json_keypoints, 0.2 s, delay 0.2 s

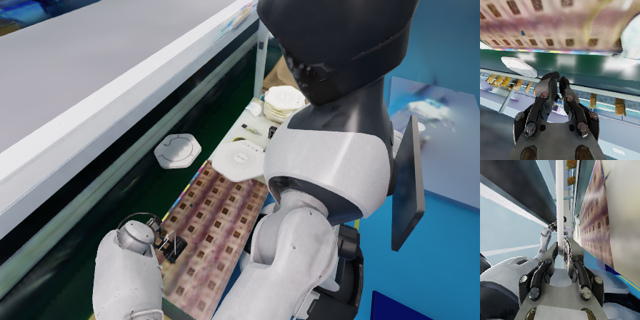R 195 -189 131, 68 73 6, -7 14 -99, 11. L 409 318 152, 34 -30 -89, 17 95 -26, 0. Camera 48 363 845, 26 -52 -81, -89 -45 0
{"right": {"points": [113.0, -276.4, 124.5, 195.7, -190.8, 146.3, 193.5, -186.5, 116.1]}, "left": {"points": [368.3, 354.6, 258.6, 410.9, 327.9, 149.2, 407.4, 308.9, 154.3]}}

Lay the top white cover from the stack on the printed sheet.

{"right": {"points": [175.4, -147.8, 87.5, 241.9, -49.0, 105.6, 239.1, -45.6, 86.0]}, "left": {"points": [367.9, 354.7, 258.3, 410.7, 328.0, 148.9, 407.2, 309.0, 154.0]}}
